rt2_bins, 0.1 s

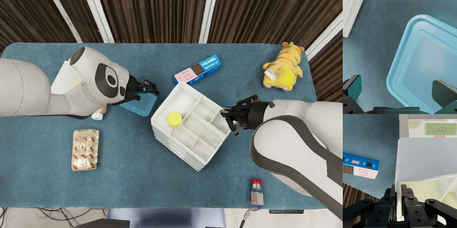R 433 -157 242, 36 53 -77, -83 55 0, 5. L 564 110 27, 2 -55 -83, -7 83 -55, 85. Camera 192 -17 845, 35 3 -94, 7 -100 -1

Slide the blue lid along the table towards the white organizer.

0 128 128 128 128 128 128 255 118 130 128 128 128 129 0
